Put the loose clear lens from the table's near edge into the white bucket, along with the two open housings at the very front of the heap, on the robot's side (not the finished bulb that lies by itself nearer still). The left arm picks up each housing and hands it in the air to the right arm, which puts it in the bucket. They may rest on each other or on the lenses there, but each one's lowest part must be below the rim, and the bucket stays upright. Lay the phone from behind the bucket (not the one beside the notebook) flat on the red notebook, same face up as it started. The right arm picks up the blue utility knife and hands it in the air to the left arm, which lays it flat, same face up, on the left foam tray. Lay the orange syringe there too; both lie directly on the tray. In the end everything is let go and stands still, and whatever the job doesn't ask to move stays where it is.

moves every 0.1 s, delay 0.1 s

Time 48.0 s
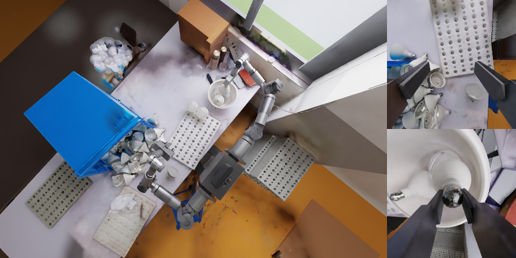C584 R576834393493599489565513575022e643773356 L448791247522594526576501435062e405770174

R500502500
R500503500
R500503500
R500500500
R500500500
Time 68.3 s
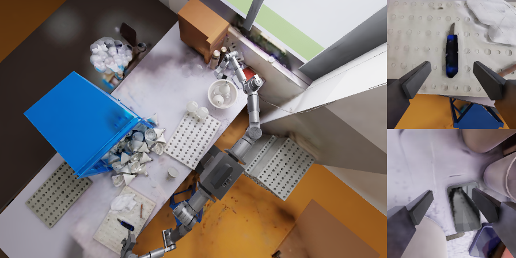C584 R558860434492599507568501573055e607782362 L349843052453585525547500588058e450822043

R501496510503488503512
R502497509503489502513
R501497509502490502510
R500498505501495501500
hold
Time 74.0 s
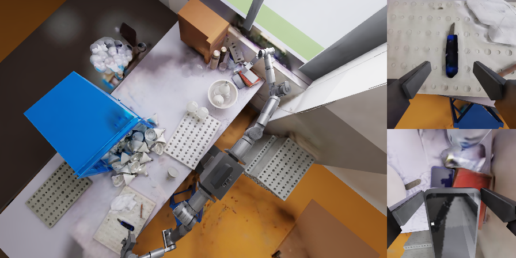C584 R621839431493599509571499570079e654773351 L349843052453585525547500588058e450822043

R515530518
R508532508
R501531502
R501530500
R501528499
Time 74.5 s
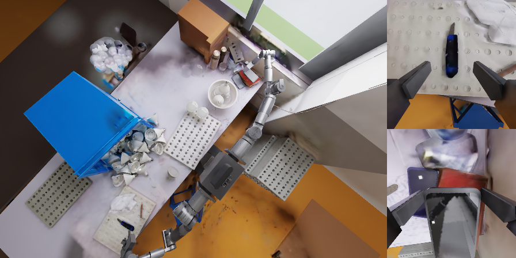C584 R629852440491599510574500568079e647777354 L349843052453585525547500588058e450822043

R501516499
R501506498
hold
hold
hold
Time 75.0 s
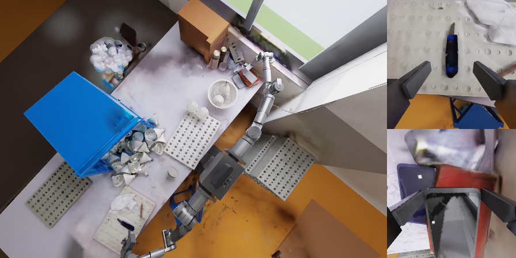C584 R629859440492599509574500568079e646779355 L349843052453585525547500588058e450822043

hold
R501500501
R502501501
R501501501
R502501501
R502501501
R502501501
R502501501
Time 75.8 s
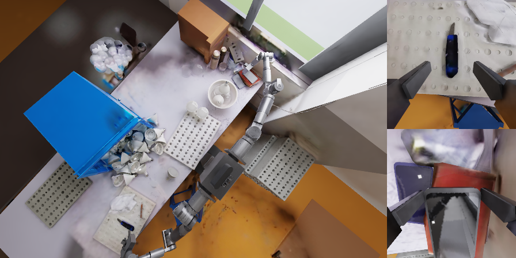C584 R630860440492599509574500568079e646779355 L349843052453585525547500588058e450822043

R501501501
R501502501
R501502501
R501503500
R500503500
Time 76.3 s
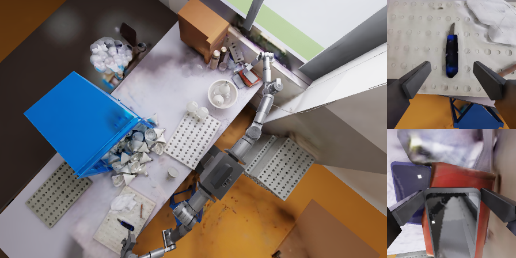C584 R631860441492599509574499568079e645779355 L349843052453585525547500588058e450822043

R501502500
R501502501
R501502501
R500502500
R500502500
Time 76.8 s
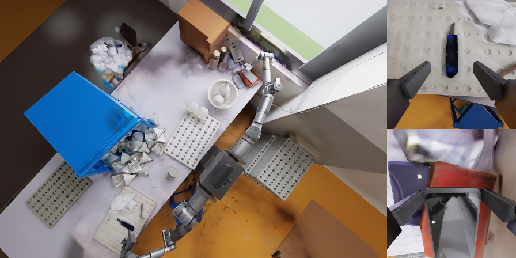C584 R631861441492599509574499568079e644780355 L349843052453585525547500588058e450822043

R500500500
R500500500
hold
hold
R500500500500500500514
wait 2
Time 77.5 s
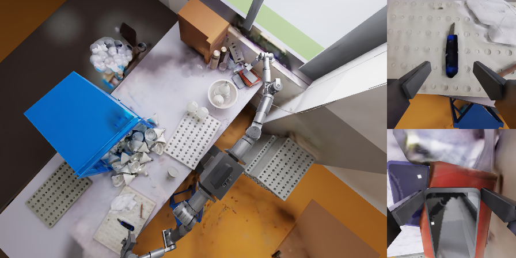C584 R631862441492599509574499568082e644780355 L349843052453585525547500588058e450822043

hold
hold
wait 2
R499494501
R498487503
R500477497
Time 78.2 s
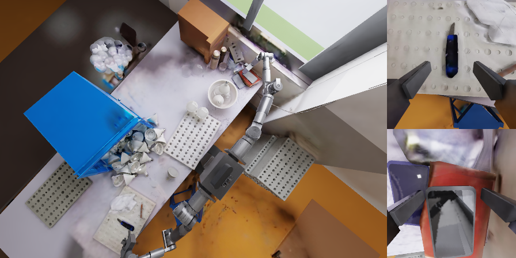C584 R631861441493599509574499568081e645779355 L349843052453585525547500588058e450822043

R503469490
R510464485
R512462482
R512466484
R510471487
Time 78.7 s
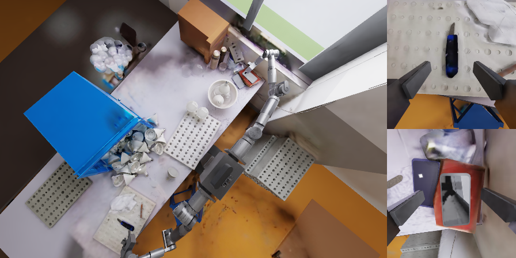C584 R633844434492599509574500568081e654774351 L349843052453585525547500588058e450822043

R505484493
R502495499
hold
hold
hold
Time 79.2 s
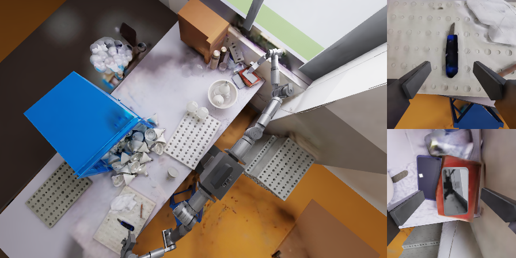C584 R635839431492599509574500567081e658773348 L349843052453585525547500588058e450822043

hold
hold
hold
hold
hold
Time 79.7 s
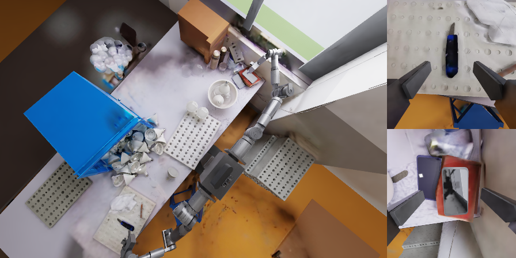C584 R635839431492599509574500567081e658773348 L349843052453585525547500588058e450822043

hold
hold
hold
hold
hold
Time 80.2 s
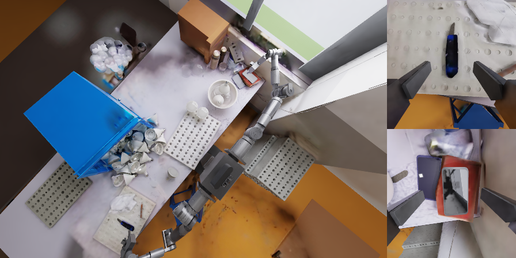C584 R635839431492599509574500567081e658773348 L349843052453585525547500588058e450822043

done
